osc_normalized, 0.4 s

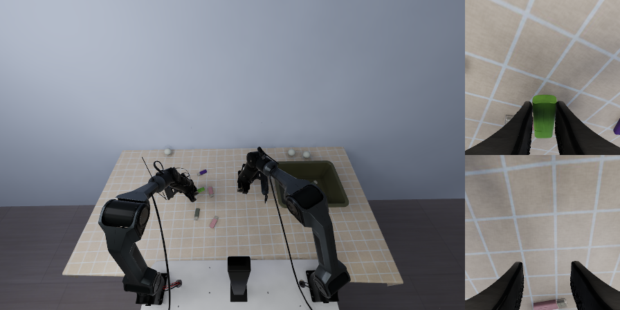R 385 -26 59, 0 28 -96, -100 3 1, 41. L 366 191 45, 20 -29 -94, 88 47 4, 17. Camera -70 9 866, 62 0 -78, -1 -100 -1

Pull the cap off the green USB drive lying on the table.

[0.005, -0.004, 0.020, 0.003, -0.005, -0.002, 0.15, 0.060, -0.309, 0.058, 0.011, 0.003, -0.275, 1.00]
